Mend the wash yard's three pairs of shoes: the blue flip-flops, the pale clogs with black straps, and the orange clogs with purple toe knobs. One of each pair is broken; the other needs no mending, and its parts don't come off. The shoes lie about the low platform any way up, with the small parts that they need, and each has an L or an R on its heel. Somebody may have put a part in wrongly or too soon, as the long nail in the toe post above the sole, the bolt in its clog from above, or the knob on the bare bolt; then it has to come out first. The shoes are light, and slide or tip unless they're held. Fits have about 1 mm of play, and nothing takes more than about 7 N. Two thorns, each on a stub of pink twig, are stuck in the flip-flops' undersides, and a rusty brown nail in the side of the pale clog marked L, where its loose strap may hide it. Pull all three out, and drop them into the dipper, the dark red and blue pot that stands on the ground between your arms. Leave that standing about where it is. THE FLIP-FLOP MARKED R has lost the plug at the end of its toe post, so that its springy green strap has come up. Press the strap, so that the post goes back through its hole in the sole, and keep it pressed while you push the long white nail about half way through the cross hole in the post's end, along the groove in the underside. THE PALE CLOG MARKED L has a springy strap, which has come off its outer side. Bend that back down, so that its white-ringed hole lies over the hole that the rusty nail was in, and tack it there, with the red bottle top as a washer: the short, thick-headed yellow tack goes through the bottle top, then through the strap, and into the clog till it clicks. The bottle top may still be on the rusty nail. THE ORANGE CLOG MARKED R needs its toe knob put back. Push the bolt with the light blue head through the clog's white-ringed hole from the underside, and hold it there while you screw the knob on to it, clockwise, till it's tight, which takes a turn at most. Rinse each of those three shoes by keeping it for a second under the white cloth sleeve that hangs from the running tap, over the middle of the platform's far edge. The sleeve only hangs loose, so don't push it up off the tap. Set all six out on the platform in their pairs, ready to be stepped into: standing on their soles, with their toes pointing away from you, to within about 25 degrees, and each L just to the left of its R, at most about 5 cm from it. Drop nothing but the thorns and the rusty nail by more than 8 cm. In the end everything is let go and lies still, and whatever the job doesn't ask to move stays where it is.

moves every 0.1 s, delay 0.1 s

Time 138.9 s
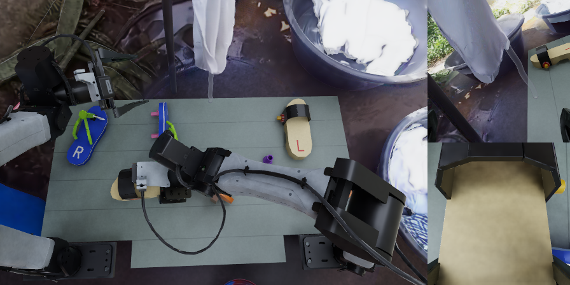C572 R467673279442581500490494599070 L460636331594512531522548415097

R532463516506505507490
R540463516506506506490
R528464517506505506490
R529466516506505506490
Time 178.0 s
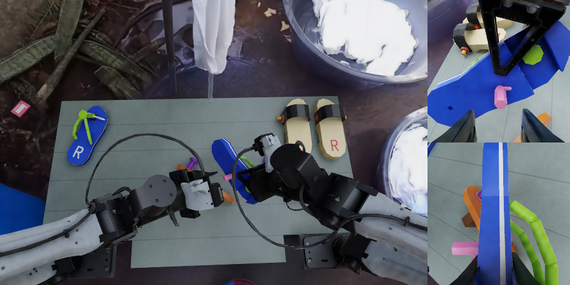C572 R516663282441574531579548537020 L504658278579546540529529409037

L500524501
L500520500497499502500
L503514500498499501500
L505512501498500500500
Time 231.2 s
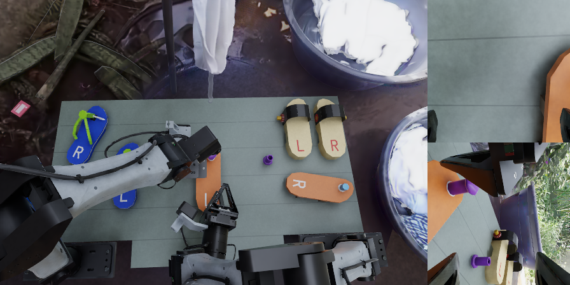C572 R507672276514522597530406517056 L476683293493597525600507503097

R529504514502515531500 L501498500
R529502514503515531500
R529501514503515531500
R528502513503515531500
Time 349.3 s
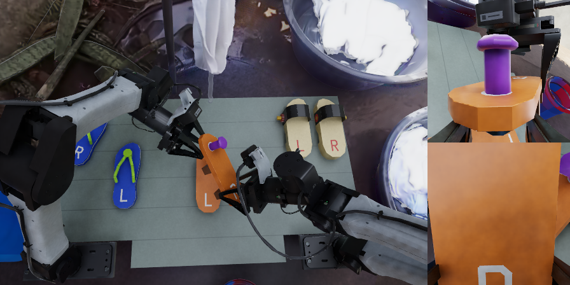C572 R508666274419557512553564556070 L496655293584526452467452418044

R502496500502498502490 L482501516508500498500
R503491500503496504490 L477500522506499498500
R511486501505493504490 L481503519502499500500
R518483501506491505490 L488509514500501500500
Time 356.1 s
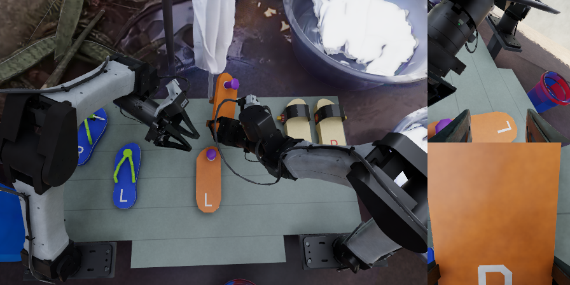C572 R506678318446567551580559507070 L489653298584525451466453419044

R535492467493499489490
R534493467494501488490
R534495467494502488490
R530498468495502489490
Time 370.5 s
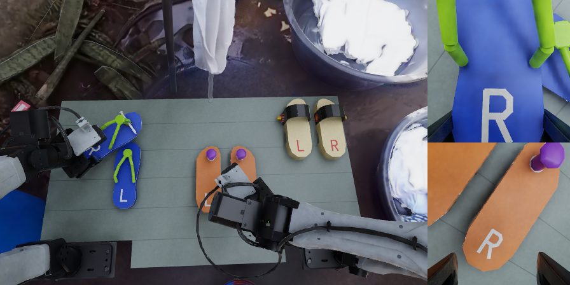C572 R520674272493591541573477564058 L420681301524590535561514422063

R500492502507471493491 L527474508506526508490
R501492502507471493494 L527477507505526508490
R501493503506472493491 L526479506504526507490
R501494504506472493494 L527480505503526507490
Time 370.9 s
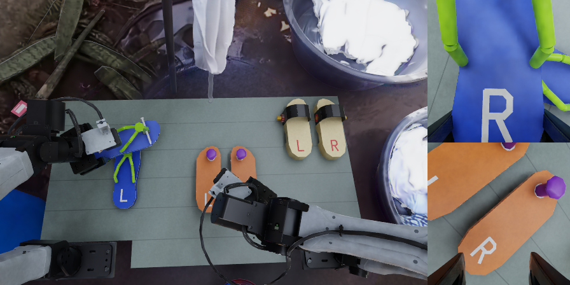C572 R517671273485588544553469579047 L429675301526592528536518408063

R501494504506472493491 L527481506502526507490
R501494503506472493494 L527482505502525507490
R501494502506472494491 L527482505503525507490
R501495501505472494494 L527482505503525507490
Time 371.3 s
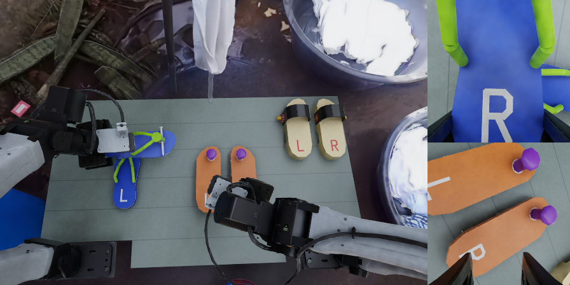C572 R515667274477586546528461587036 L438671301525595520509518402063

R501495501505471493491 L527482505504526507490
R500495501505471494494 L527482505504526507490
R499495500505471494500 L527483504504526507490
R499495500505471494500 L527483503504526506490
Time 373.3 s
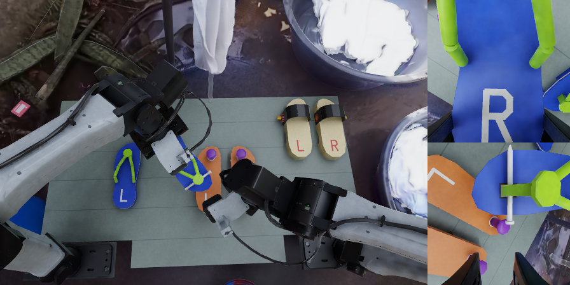C572 R505658279453581535447442562027 L473657301512599507420514441063

R495499503499498503500 L507495500500504500490
R497500502 L504495500
R498500501 L502495500
R498500501 L502495500
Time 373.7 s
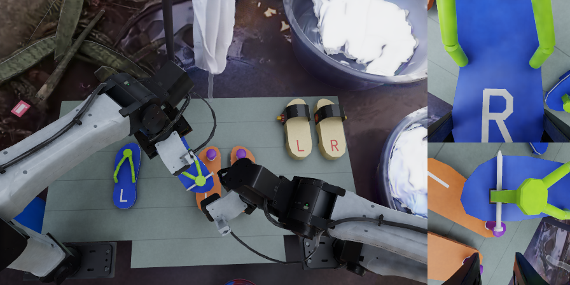C572 R504657279452580535448441562027 L474657301512599507419514443063

R498499502 L502495501
R498499502 L502496500
R498499501 L502497500
R498499500 L501498500
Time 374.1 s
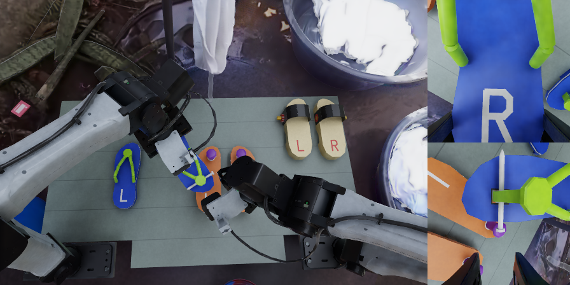C572 R504658279451580534448441562027 L474656301512599507419514444063

hold
hold
hold
hold
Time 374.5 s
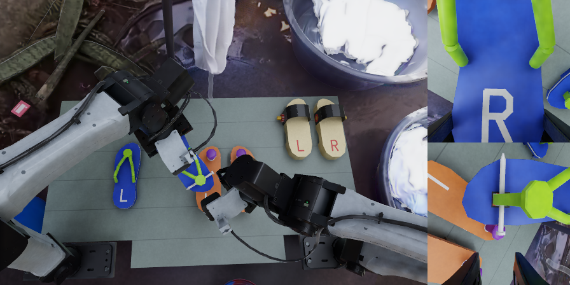C572 R504657279450580533448441562027 L475656302512599507418514444064

R494503500499501501500
R489507499497502502500
R488512500497502501500
R490513500497502500500
R492511501498502500500
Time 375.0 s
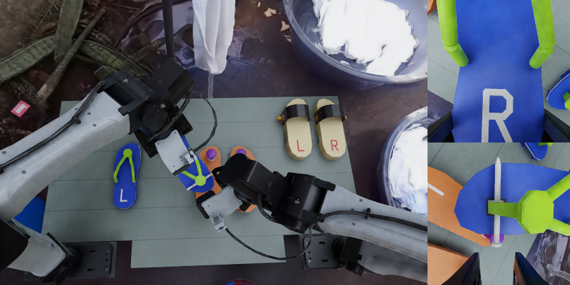C572 R501661280450580533448442563027 L475656301513599507418514444064

R493509501
R495505500
R496505500
R496504501
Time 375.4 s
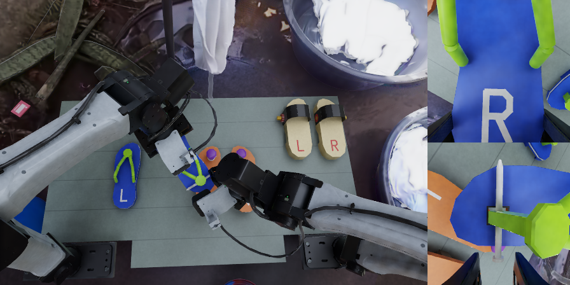C572 R499663281450580533448442563027 L475656301513599507418514444064

R495506502
R495506503498503501500
R496505502
R498503501
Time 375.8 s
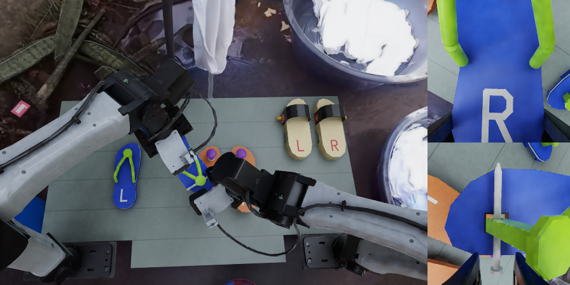C572 R497665282450580533449442563027 L475656301513599507418514444064

hold
hold
hold
R500500500499502501473
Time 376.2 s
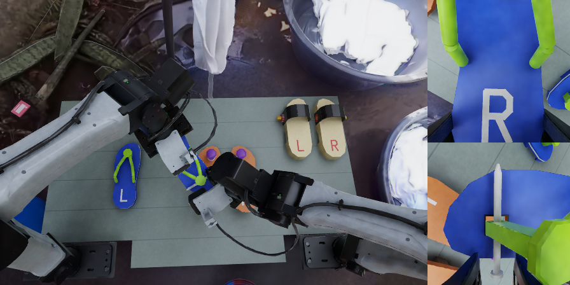C572 R497665282450580533449442564027 L475656301513599507418514444064

R500500500499502500473
R500500500500501500492
R501500500500501500493
R501500500500500500493
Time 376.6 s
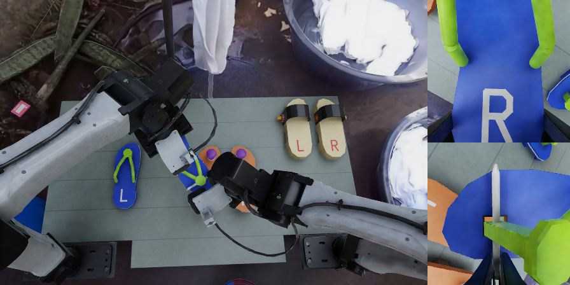C572 R497665282450580533450442565008 L475656301513599507418514444064

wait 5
R503500501501500499493 L499501499
R505501502502500498493 L499502499500500501490
R508502502 L498502498
R511503501 L498502498
R513503500 L498502498500501502490
R515503499500498498493 L497502498
R517502500500497498493 L498502498
R519502501500496498493 L498502498
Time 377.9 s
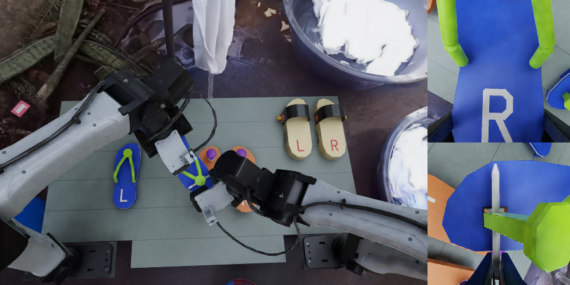C572 R499665283450580533451442565008 L474656301512599507418514444064

R521502502500496498493 L498502498
R521502502500496498493 L498502498
R521501502500496499493 L499502499
R521502501500495499493 L499502499
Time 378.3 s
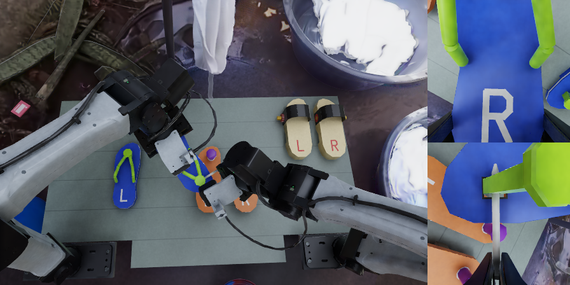C572 R504664287450580533451442565008 L474656301512599507418514444064

R520499502500495499493 L499502499
R519497503501495500493 L499502499
R517498503501495500493 L498502499
R516501502500495499493 L498501499
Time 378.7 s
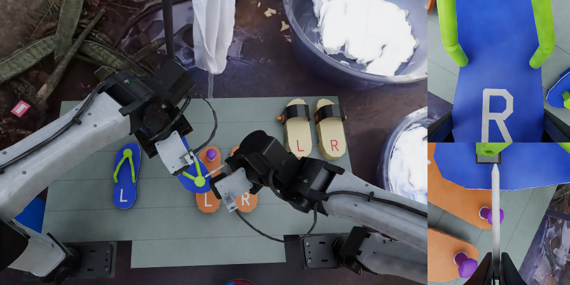C572 R509662291449579534452441565008 L474656301512599507418513445064

R515504500499496498493 L498501499
R512504497500496498493 L499501500
R510503497500497499493
R510504498
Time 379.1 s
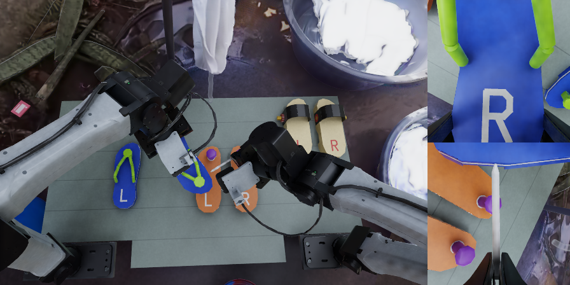C572 R512661293449579534451441564008 L474657301511599507418513445064

R512505499499499499493
R512506498
R510506496
R508506494
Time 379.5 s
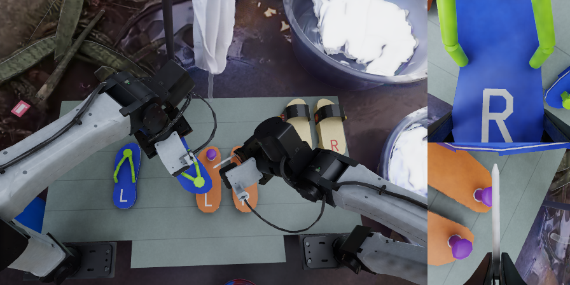C572 R514662295449579535453441566008 L474657301511599507418513445064

R506505492499498498493
R505505492
R505505492
R504504494
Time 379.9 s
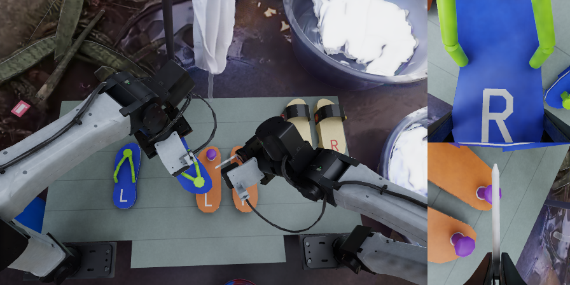C572 R515662294450580534452442566008 L474657301511599507417513445064

R502503496
R501501497
hold
hold
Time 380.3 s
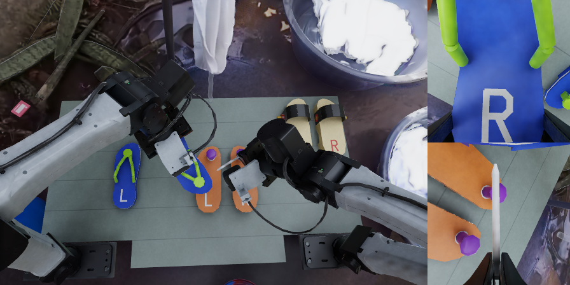C572 R516663294450580533451442565008 L474657301511599507417513445064

hold
hold
R504498496499507501493
R509495492498515501493
R510492484497522503493
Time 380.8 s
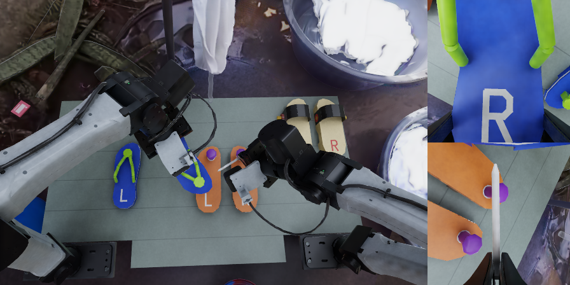C572 R517662292451581534453443567008 L474657301511599507417513445064

R509491480496527505493
R504496478494530507493
R499501478494532507493
R489500481493532509493
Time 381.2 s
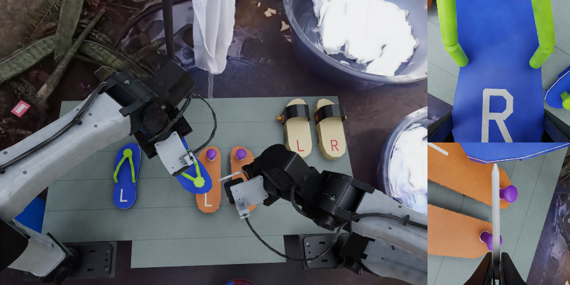C572 R517661282455580539470445578008 L474657301511599507417513445064

R482496484494533510493
R479499485494533511493
R475500486494533511493
R473499486494533512493
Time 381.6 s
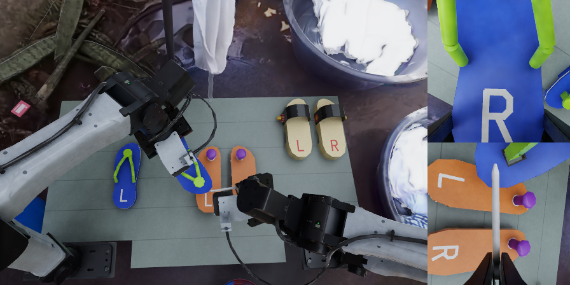C572 R512664272461582542492451587008 L474657301511599507417513445064

R472500485494533512493
R471502485494532512493
R469503485494532512493
R468505485494531512493
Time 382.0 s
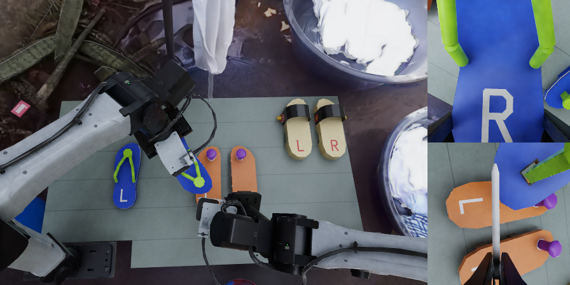C572 R505667265468584544517459590008 L474657301511599507417513445064

R467506484494531512493
R467507484494531512493
R466508484494531512493
R465510482494530512493
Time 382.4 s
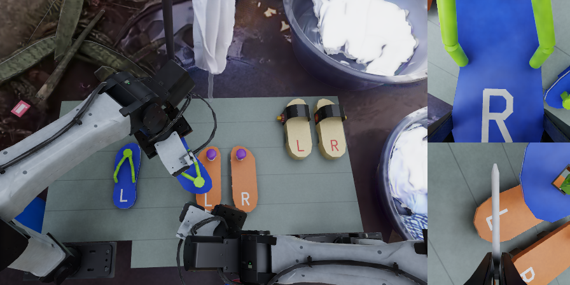C572 R497672258475586544542468585008 L474657301511599507417513445064

R464512481493530511493
R464514481493529510493
R464514481493529510493
R464516480493529510493
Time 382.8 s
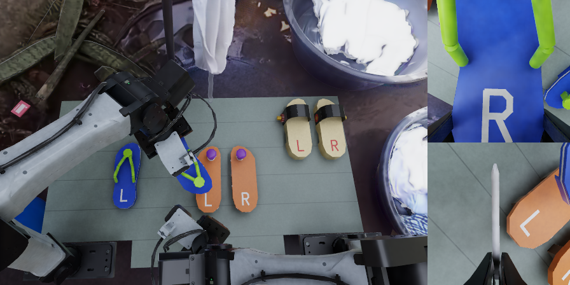C572 R489677252482589543564477573008 L474657301511599507417513445064

R464517479493529510493
R465518480493529509493
R465518480493529509493
R465519482493529509493
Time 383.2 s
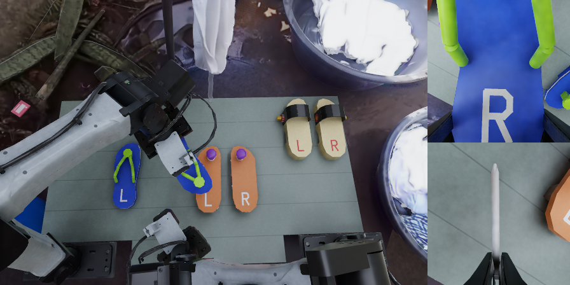C572 R479682246489591539582486555008 L474657301511599507417513445064

R465521484494529509493
R465522485494529508493
R465523485494529507493
R466524486495526507493
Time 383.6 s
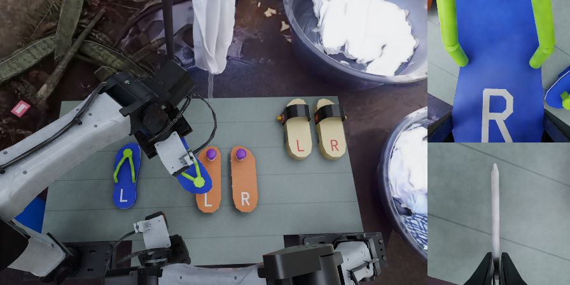C572 R469688242495594534595494531008 L474657301511599507417513445064

R470523488496521506493
R478520490498516505493
R481518493500511504493
R483516494501507504493
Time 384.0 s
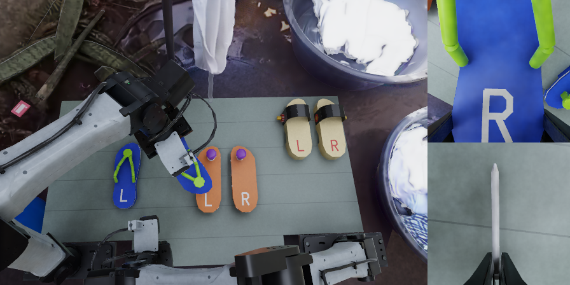C572 R462693239496595530599500515008 L474657301511599507417513445064

R485516495501504503493
R492515496502502501493
R497515497
R499514498503501499493
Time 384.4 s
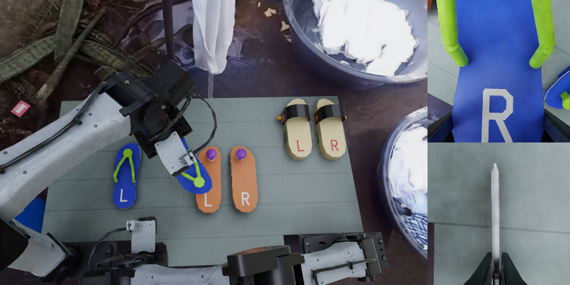C572 R460695238496595530599500512008 L474657301511599507417513445064

R502515498503501499493
R504517499503501498493
R504517499503501498493
R504517499503501498493
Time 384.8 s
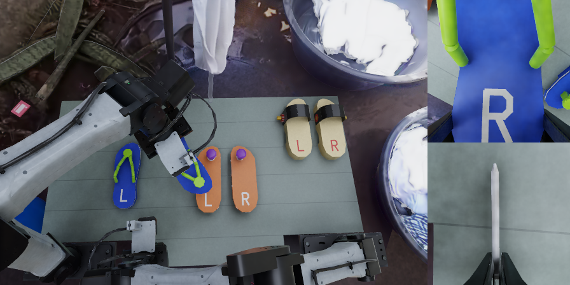C572 R460696238496595530599500512008 L474657301511599507417513445064

R504516498503501498493
R504516499503501498493
R503515499503501498493
R503515498503501498493
R503513499503501498493
